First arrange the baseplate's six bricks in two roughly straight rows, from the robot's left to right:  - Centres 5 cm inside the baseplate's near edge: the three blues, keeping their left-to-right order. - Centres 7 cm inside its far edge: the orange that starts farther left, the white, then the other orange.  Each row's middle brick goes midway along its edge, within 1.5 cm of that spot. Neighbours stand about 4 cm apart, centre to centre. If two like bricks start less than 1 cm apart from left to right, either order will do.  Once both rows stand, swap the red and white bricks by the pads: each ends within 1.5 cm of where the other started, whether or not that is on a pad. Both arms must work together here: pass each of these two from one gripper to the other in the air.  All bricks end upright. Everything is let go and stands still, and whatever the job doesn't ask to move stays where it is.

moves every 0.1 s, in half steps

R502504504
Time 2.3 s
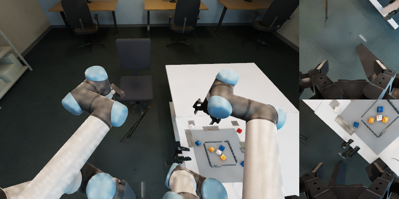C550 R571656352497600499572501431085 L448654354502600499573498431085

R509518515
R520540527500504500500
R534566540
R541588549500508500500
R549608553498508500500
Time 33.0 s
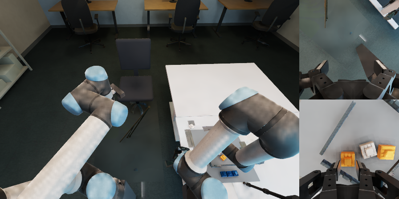C550 R619750349500600500561500421030 L448655354502600499573498431085

hold
hold
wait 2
R500510502
R500520500
R500530500
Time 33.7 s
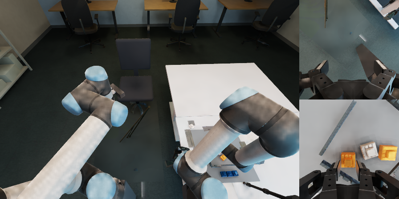C550 R619752349500600500561500421030 L448655354502600499573498431085

R500530500
R498522500
R500510500
hold
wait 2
R500502500
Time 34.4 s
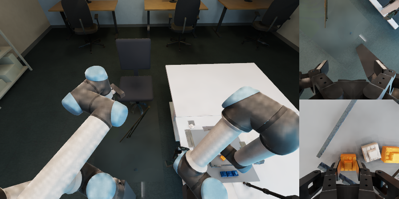C550 R619755349500600500561500421030 L448655354502600499573498431085

R500502500500500500470
R500500500500500500470
R500500500500500500472
R500498500500500500485
R500490500500500500485
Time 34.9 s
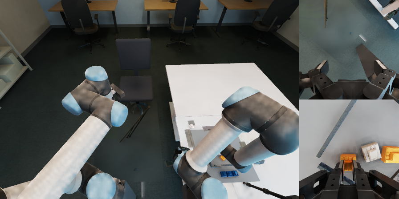C550 R619755349500600500561500421015 L448654354502600499573498431085

R500480500500500500485
R500458500
R500442500
R503436516500516500490
R506444532500532500490
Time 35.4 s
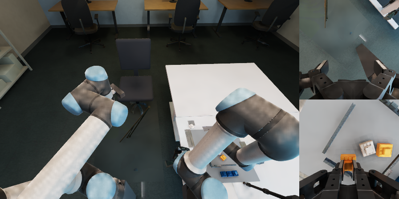C550 R619745350500600500557500418015 L448654354502600499573498431085

R506466528500528500490
R503484512500512498490
hold
hold
hold
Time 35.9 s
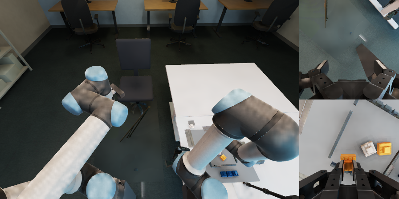C550 R620742353500600500550500413015 L448654354502600499573498431085

hold
R500500504500504500490
R505502518500512500490
R510504539500522500490
R515506557500532500490
R516508567500540500490
